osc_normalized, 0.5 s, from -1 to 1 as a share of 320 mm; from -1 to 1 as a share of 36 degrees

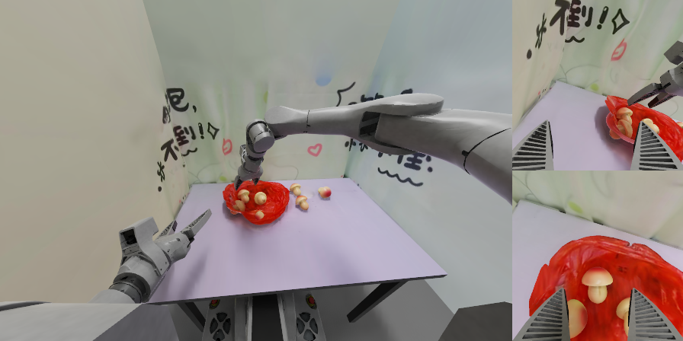R 454 83 124, 38 19 -90, 41 -91 -2, 90. L 214 248 178, 94 -3 -35, 9 -94 32, 119. Base. Camera -116 28 583, 84 0 -55, 0 -100 -1

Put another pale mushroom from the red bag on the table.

[0.045, 0.019, -0.112, -0.005, -0.001, 0.025, -0.52, 0.000, 0.000, 0.000, 0.000, 0.000, 0.000, -0.98, 0.000, 0.000, 0.000]
